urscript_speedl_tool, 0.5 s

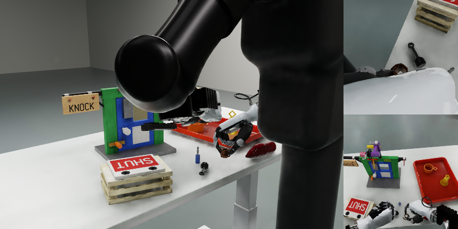R 154 343 866, -44 64 -63, -83 -3 56, 20, tips -29 106 192, -37 158 215, -42 112 160, -63 117 152, -84 123 145. L 64 241 834, -38 64 67, 87 0 49, 36, tips 22 116 189, 23 188 198, 32 129 148, 54 134 141, 75 138 136. Camera 391, 0 25 97, 100 0 0

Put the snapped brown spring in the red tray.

speedl(in_tool([-0.122, 0.111, -0.222, 0.02, -0.02, -0.11]), a=5) # right
rq_move(255) # right
set_thumb([0.000, 0.000, 0.000]) # right
set_index([0.000, 0.000, 0.000]) # right
set_middle([0.000, 0.000, 0.000]) # right
set_ring([0.000, 0.000, 0.000]) # right
set_little([0.000, 0.000, 0.000]) # right
speedl(in_tool([0.000, 0.000, 0.000, 0.00, 0.00, 0.00]), a=5) # left
rq_move(156) # left
set_thumb([0.000, 0.000, 0.000]) # left
set_index([0.000, 0.000, 0.000]) # left
set_middle([0.000, 0.000, 0.000]) # left
set_ring([0.000, 0.000, 0.000]) # left
set_little([0.000, 0.000, 0.000]) # left
